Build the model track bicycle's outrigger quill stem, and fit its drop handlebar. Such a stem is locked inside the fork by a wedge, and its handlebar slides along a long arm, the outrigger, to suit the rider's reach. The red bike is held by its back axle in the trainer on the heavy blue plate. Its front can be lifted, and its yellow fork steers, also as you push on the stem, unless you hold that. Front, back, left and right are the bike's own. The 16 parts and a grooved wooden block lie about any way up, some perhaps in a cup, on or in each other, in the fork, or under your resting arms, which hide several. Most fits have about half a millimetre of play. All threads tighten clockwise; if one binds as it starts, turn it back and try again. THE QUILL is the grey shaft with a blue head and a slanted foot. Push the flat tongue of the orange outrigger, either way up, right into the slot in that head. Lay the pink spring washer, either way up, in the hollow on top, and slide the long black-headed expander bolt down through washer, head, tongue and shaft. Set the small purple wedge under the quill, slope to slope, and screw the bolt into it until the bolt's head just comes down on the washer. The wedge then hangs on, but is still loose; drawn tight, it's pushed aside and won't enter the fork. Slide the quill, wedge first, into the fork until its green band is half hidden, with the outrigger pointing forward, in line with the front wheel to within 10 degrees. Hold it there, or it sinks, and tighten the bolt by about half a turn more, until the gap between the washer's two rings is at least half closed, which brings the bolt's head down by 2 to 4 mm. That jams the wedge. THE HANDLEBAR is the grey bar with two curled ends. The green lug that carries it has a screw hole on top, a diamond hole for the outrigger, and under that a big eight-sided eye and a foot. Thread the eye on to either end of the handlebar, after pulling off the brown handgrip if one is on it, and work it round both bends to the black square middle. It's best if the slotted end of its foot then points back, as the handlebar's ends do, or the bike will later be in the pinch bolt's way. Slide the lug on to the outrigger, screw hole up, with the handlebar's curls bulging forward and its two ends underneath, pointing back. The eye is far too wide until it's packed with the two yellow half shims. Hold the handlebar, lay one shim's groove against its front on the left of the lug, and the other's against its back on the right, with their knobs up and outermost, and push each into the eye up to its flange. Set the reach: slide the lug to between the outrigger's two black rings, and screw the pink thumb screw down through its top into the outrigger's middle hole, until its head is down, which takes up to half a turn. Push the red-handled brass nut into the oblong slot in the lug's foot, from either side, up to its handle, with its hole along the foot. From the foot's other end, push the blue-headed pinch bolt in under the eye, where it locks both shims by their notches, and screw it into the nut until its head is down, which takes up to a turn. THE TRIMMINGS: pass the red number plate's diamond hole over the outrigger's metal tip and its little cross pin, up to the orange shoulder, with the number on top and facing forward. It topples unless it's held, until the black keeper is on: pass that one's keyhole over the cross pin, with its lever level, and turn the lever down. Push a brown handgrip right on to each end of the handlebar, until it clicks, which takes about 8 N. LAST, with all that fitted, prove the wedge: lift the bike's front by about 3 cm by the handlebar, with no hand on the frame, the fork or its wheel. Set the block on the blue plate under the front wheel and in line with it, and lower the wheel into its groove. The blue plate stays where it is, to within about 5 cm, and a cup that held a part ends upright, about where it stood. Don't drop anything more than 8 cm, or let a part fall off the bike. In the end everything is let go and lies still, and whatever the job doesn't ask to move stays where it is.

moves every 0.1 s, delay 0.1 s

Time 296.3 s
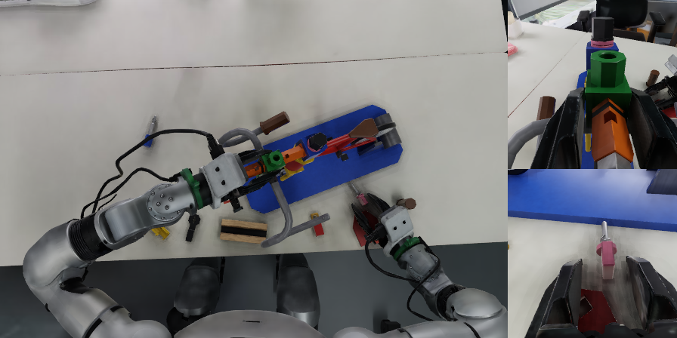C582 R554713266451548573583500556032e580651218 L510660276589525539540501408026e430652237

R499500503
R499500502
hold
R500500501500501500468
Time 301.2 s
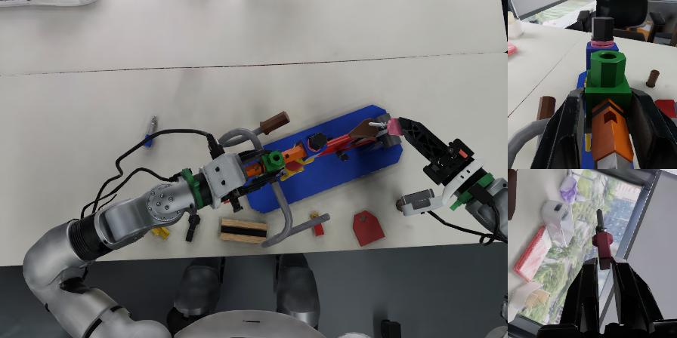C582 R553644290436522574456411489008e580630215 L510660276589525539540501408026e430652237

R492476526517501483494
R490476526518501483494
R484477525518498484494e495505521
R481477523518497484494e494506523
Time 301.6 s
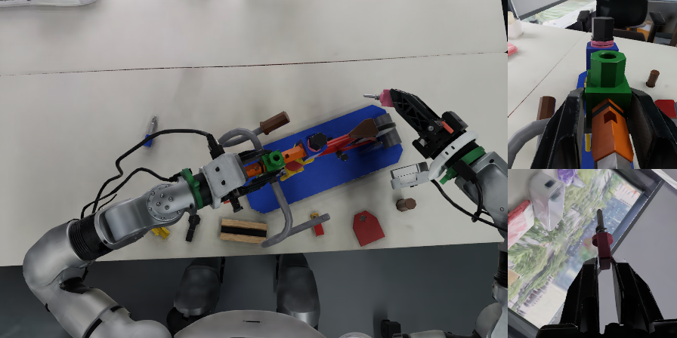C582 R549640299440522577439425474008e578630221 L510660276589525539540501408026e430652237

R477477518518494485494
R474473515519493486494
R471479509517490487494
R470482505516488488494
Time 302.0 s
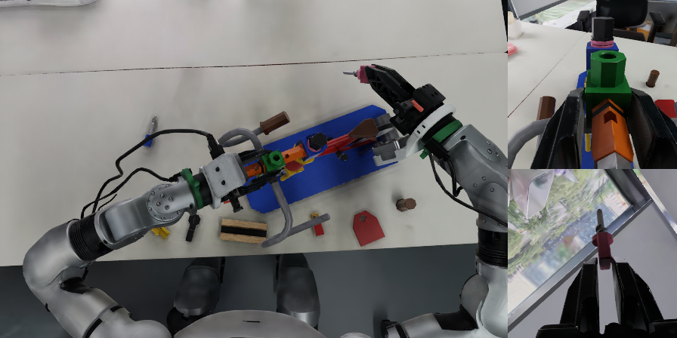C582 R539636306437520575430444456008e576632229 L510660276589525539540501408026e430652237

R469485499514486488494
R469487496513485489494
R470491492511484489494
R471494489510483489494
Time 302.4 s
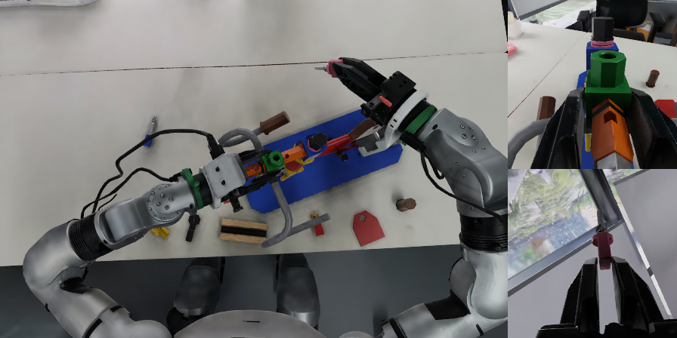C582 R526634305425520563434464434008e572631234 L510660276589525539540501408026e430652237

R473496486508482489494
R475498484507482489494
R478499482506482488494
R480500481505482488494
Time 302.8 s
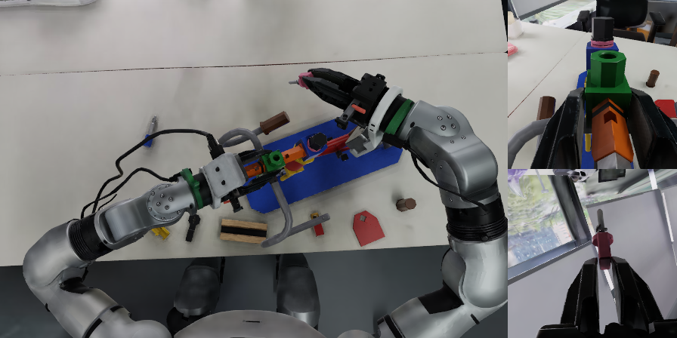C582 R518634301417526549445475420008e569630237 L510660276589525539540501408026e430652237

R482501479503482488494
R485503479502483488494
R489504477501483487494
R491504477501483486494
